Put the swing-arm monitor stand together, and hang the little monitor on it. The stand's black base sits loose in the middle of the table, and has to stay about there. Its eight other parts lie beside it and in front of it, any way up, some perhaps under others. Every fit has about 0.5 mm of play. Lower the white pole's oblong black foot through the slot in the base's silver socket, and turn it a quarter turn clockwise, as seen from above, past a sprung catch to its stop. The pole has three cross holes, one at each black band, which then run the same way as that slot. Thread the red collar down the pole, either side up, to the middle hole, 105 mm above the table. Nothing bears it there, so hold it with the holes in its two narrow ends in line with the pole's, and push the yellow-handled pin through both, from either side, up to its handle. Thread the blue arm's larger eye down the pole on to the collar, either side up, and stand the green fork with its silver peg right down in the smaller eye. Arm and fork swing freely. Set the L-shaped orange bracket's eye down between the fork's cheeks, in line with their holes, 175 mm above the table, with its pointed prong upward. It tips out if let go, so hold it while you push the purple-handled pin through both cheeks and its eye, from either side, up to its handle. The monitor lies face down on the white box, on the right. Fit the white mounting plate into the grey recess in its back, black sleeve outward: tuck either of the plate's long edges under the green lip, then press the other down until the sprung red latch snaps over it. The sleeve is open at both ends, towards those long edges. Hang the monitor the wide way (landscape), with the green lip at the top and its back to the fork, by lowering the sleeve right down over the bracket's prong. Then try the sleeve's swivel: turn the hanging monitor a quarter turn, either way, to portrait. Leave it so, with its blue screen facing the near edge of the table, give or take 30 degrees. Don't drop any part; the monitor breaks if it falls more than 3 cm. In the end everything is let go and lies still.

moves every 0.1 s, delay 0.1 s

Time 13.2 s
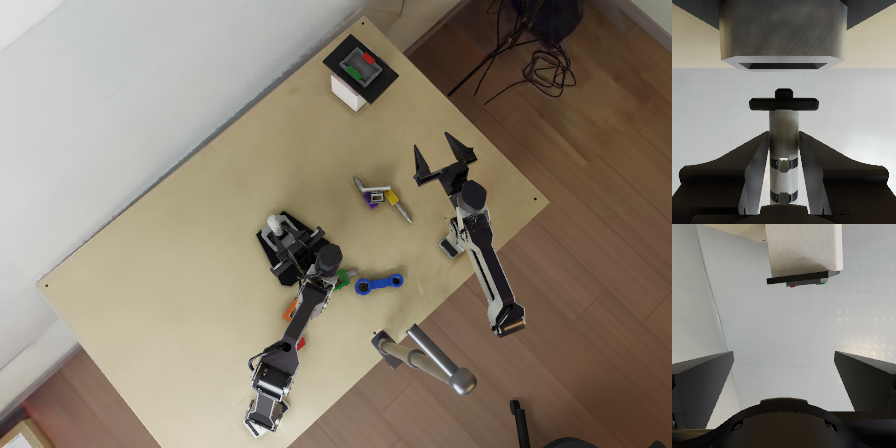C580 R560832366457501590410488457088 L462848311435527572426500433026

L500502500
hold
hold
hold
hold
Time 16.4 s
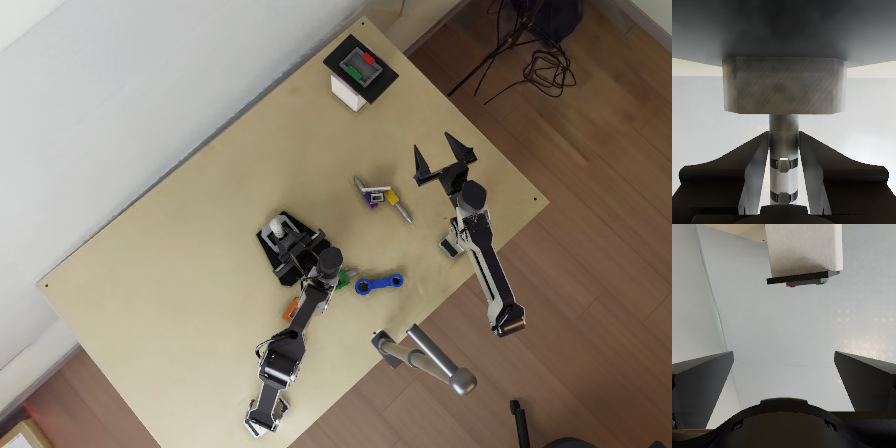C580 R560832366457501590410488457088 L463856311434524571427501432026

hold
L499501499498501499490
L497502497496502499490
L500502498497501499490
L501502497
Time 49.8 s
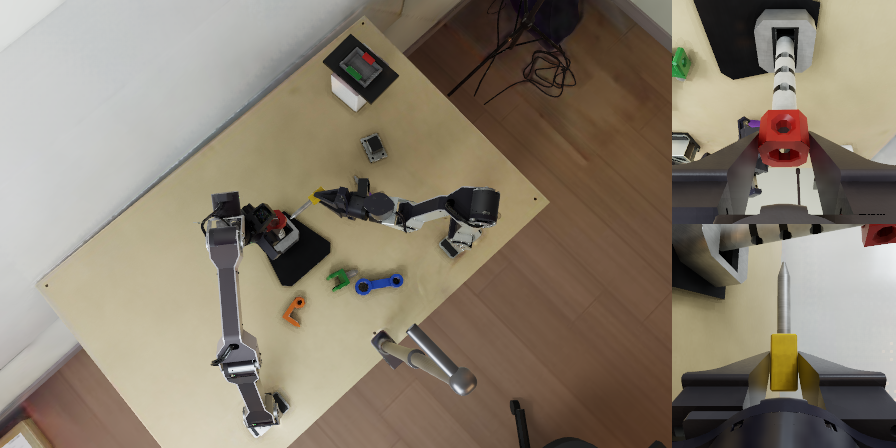C580 R487848332407523530482403519022 L463827309538587531434502575042

L499503500
L499504500
L499503500
L499503500
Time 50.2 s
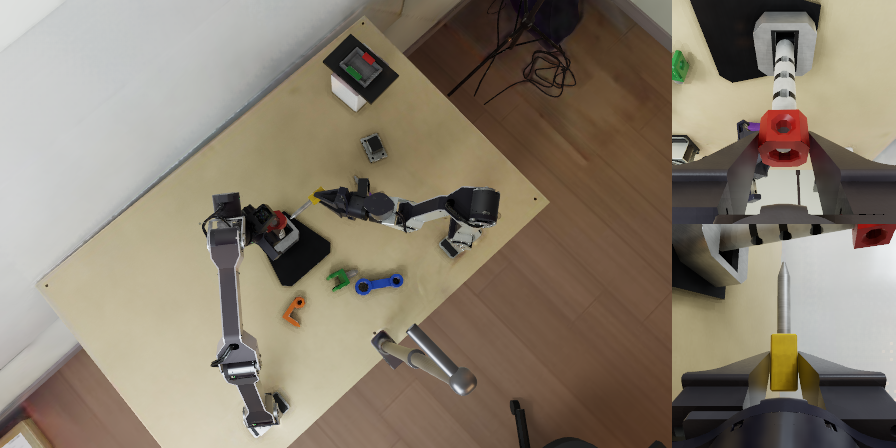C580 R487848332407523530482403519022 L463829309538587531434502575042

L499504500
L499503500
L499504500
L499505500
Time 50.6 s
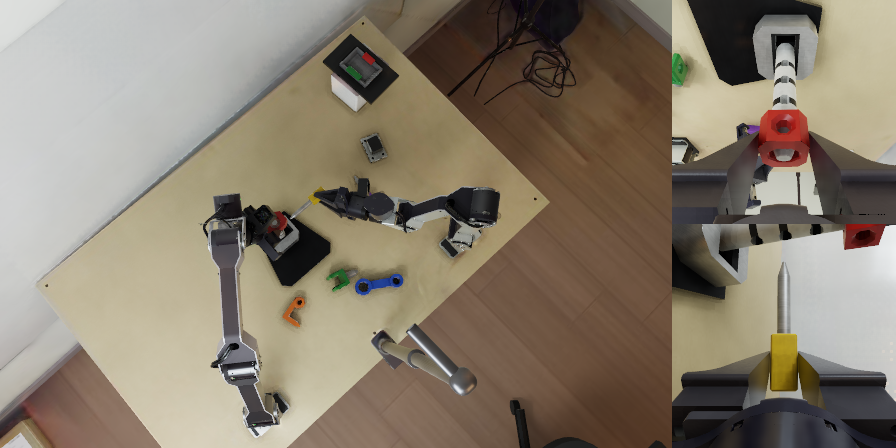C580 R487848332407523530482403519022 L463831309538587531434502575042

L499504500
L499504500
L499505500
L499505500
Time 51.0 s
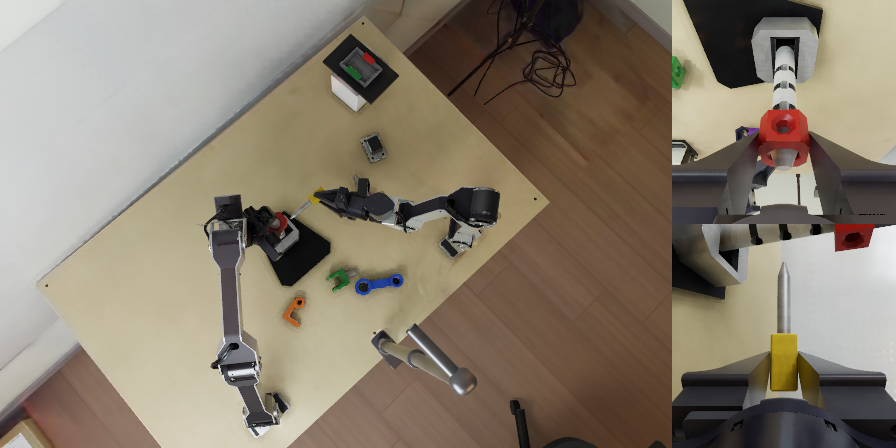C580 R487848332407523530482403519022 L463834309538587532434502575042

L499505500
L499505500
L499504500
L499504500
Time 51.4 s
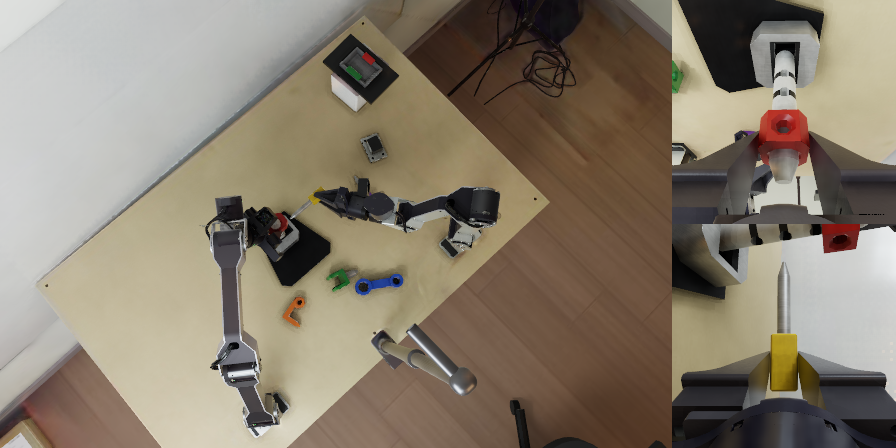C580 R487848332407523530482403519022 L463836309538587531434502575042

L499505500
L499504500
L499505500
L499505500
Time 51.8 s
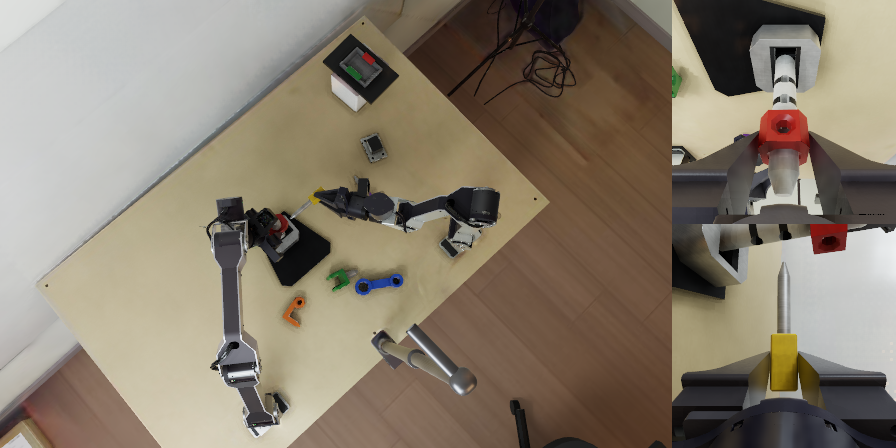C580 R487848332407523530482403519022 L463839309538587532434502575042

L499505500
L499505500
L499505500
L499504500
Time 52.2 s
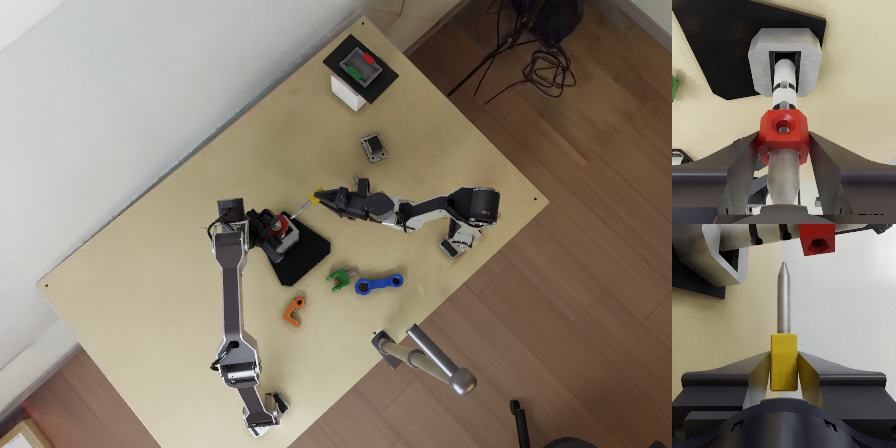C580 R487848332407523530482403519022 L463841309538587532434502575042

L499504500
L499505500
L499505500
L499505500
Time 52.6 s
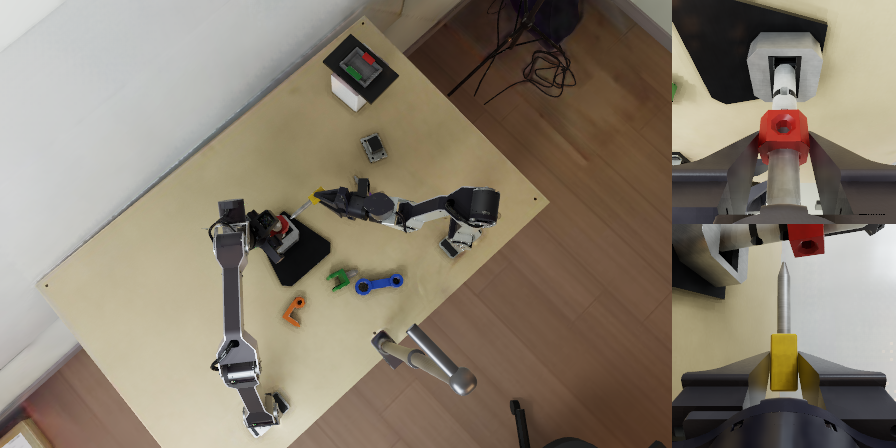C580 R487848332407523530482403519022 L463844309538587532434501575042

L499505500
L499505500
L499505500
L499506500
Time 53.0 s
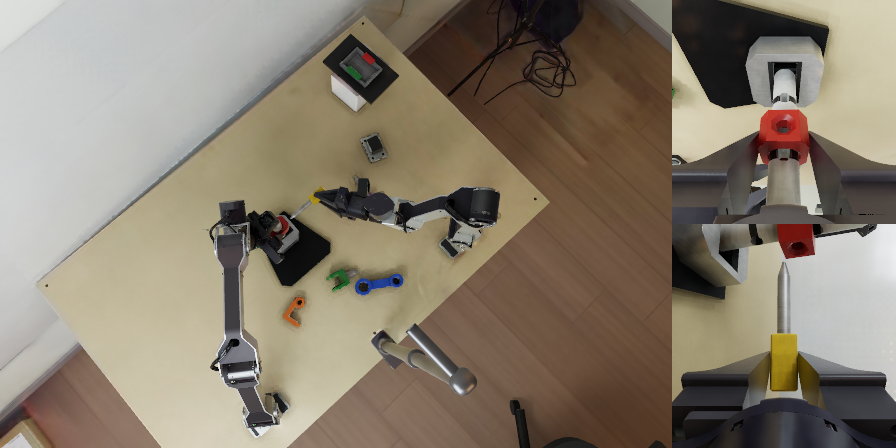C580 R487848332407523530482403519022 L463846309538587532434501575042

L499505500
L499505500
L499506500
L499506500
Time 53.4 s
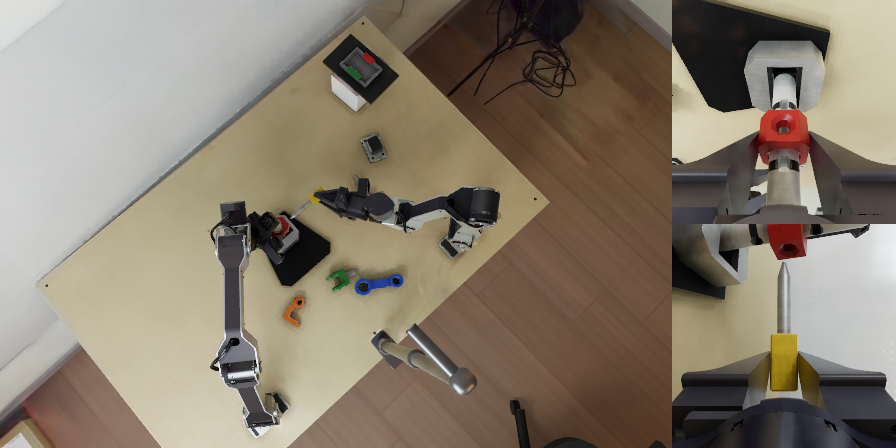C580 R487848332407523530482403519022 L463848309538587532434501575042

L499503500
hold
hold
hold
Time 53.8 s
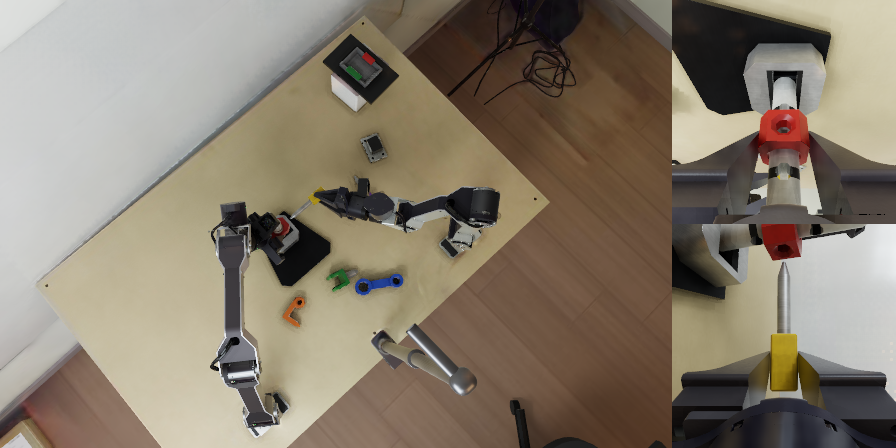C580 R487848332407523530482403519022 L463849309538587532434501575042

R497500499500501501490
R495501497
R495502497
R496502497
R495501496
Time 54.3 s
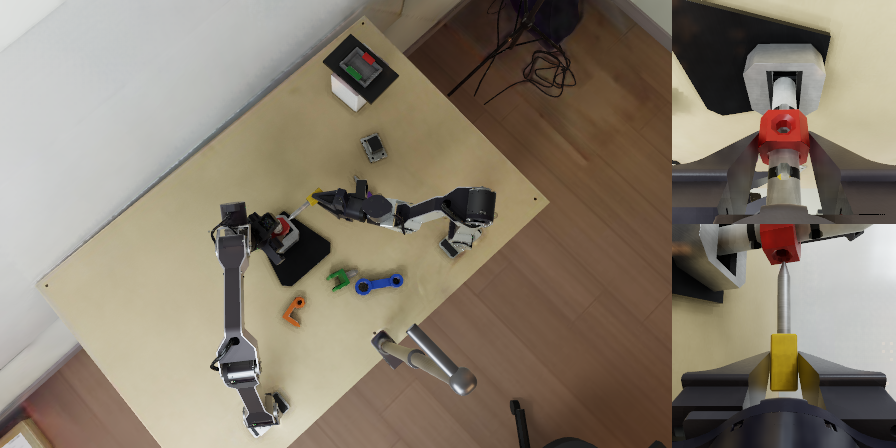C580 R485848331407522530484403519022 L463849309538587532434501575042

R496501496
R496501497
R495501497
R496502496
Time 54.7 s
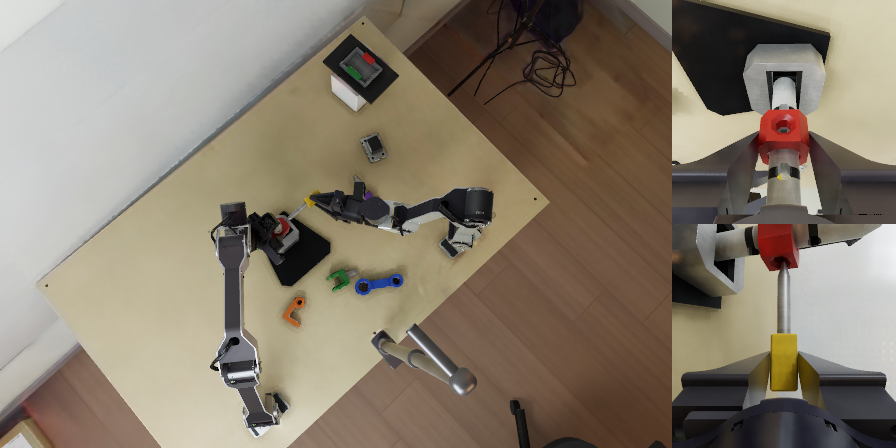C580 R483847330407521531484403519022 L463849309538587532434501575042

R496503496
R496502496
R496502497
R496502496
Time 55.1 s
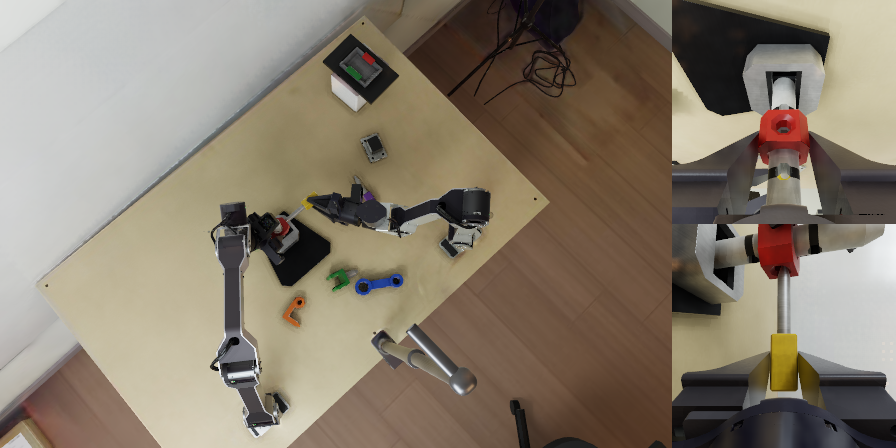C580 R482848328407521531484403519022 L463849309538587532434501575042

R495501496
R496501496
R495501497
R494500498
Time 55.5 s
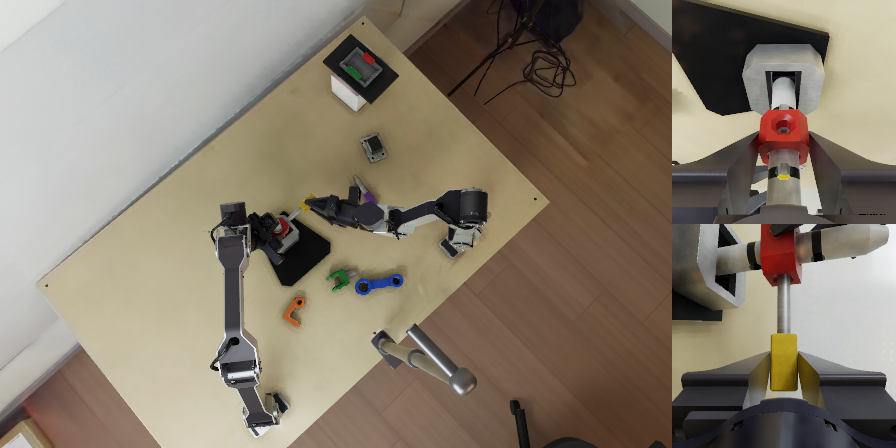C580 R480848327407522531483403519022 L463849309538587532434501575042

R494499496 L501499500
R494497494 L501497500
R493498492 L501499500
R495500492
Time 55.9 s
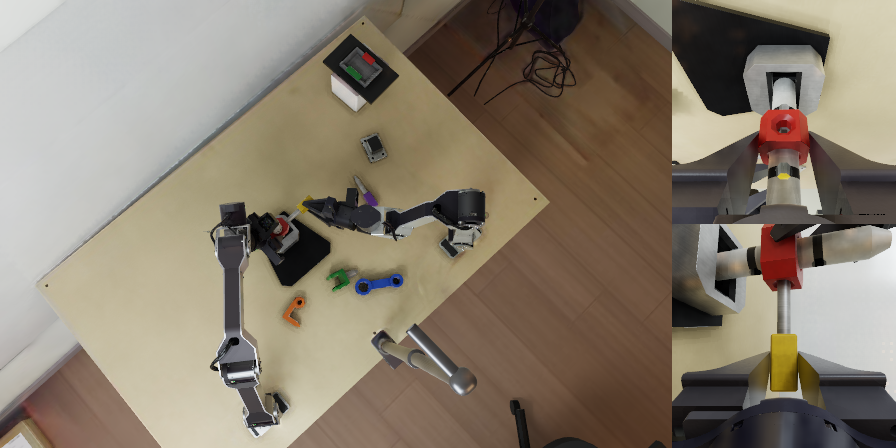C580 R479848326408522531483403519022 L463849309538587532434501575042

R494502493 L500502500
R493502494 L500503500
R492502494 L500502500
R491502494
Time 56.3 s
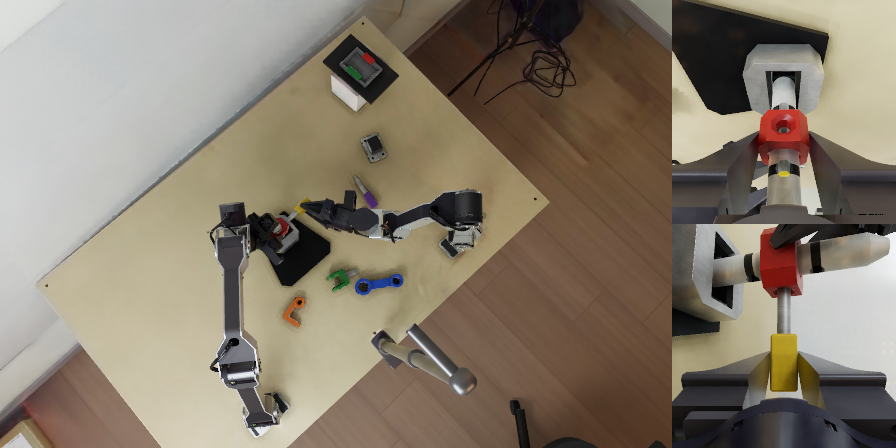C580 R477848325408521533484403519022 L462849309537587532434501575042

R490500491 L500499501
R493499492 L501498501
R495499493
R496500492
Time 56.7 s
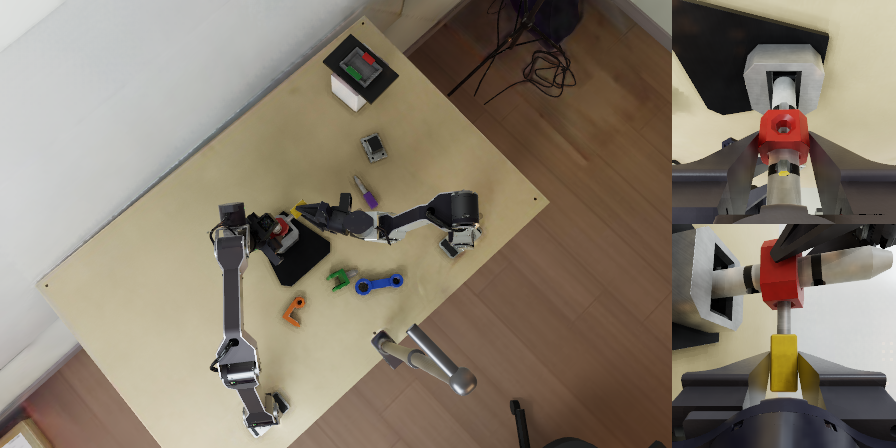C580 R475848323408522532484403519022 L462849309538587532434501575042

R495501492 L501502500
R495503492 L501503500
R493503493 L500503501
R492502494 L500502501
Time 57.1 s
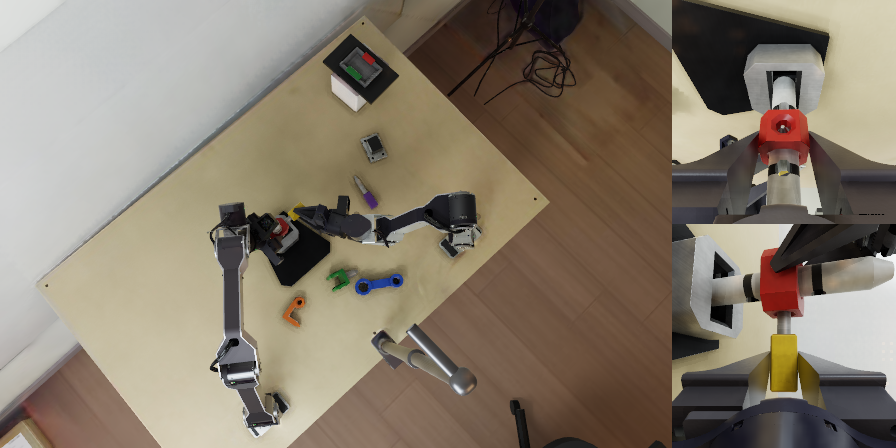C580 R473848321408522532484403519022 L462849309538587532434501575042

R493500494 L500500501
R492499493 L501499501
R492498491
R495499492 L501499500
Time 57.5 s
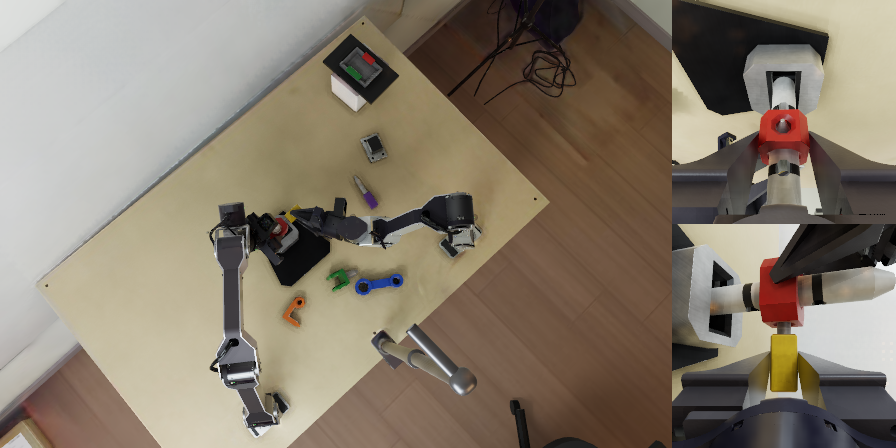C580 R471848320408522532484403519022 L462849309537587533433501575042

R496500492 L501500500
R497502492 L501502500
R495503493 L501503500
R494503494 L501503501
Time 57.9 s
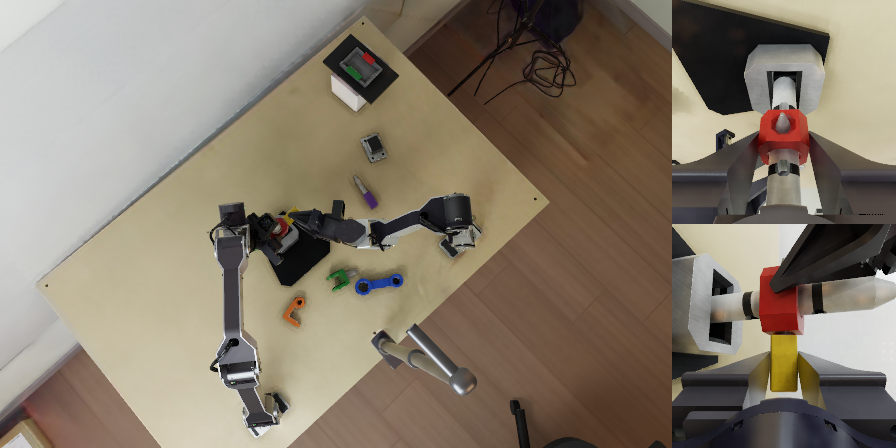C580 R470848318408522532484403519022 L462849309537587532434501575042

R496503495 L501502501
R496503495 L501502501
R500500500500500500490 L500500500
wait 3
R500500499500500500514 L500501500500500500514
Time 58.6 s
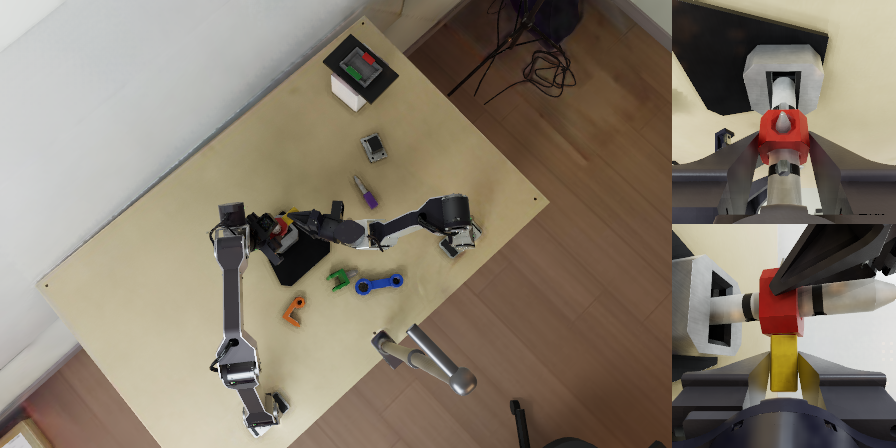C580 R469848318408521533485403519022 L462849309537587533433500575042

R500501500500500500511 L500501500500500500512
R500501499500499500509 L500501500500500500510
R501502500
R501502501
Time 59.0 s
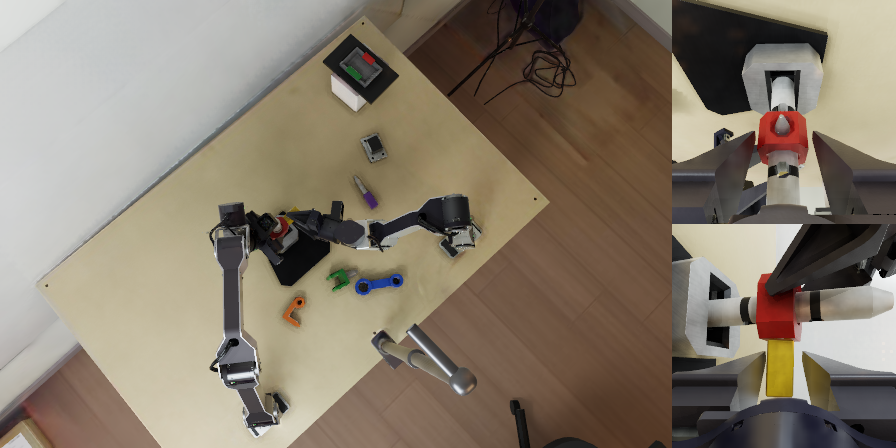C580 R469847318408520533485403519032 L462849309537587533434500575053

R501502501
hold
R511499497 L497493496
R521496493 L493485494
R526496489505496498500 L486477488
R525496487509493497500 L478472484
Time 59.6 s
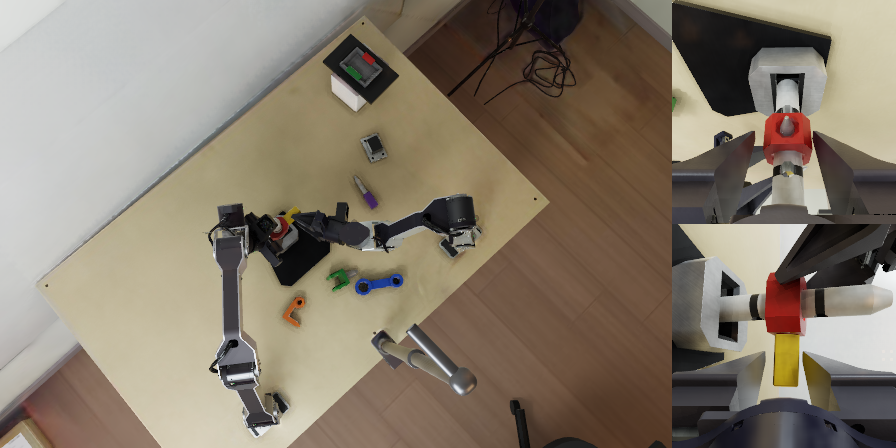C580 R474848316408522532483403517032 L461847307538587531434501576054

R517498491507495498500 L482478487
R514499491507494498506 L481483485
R513500490510491497506 L476487480
R513501490509492497500 L475488479
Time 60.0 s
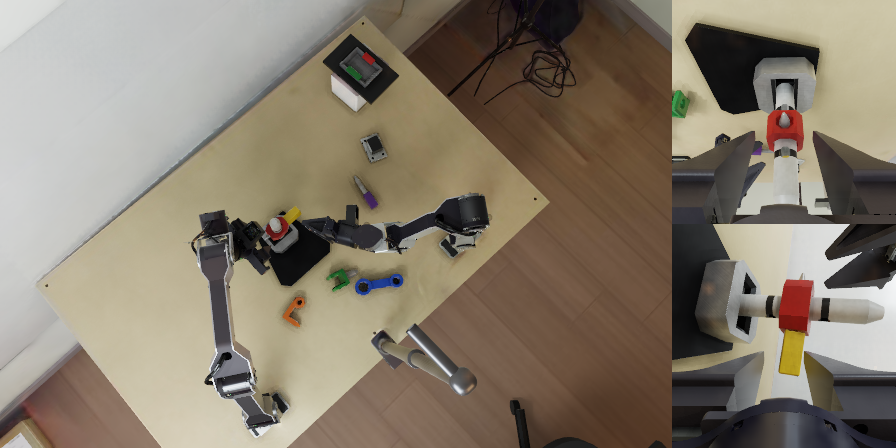C580 R479848313406522528479402506034 L455841302538587532435500576054

R514501490509492497500 L474488478
R515501489511491497500 L475487476
R514501491510492497500 L476488478
R515502489511491496500 L476488478
